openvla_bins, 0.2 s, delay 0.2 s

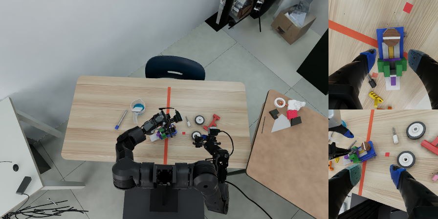R 193 147 1137, -36 -36 86, 91 6 41, 41. L 37 102 1254, 28 25 93, 33 88 -34, 47. Camera 1324, -1 -35 -94

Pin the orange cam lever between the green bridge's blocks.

127 124 150 133 139 118 104 128 128 128 128 128 128 130
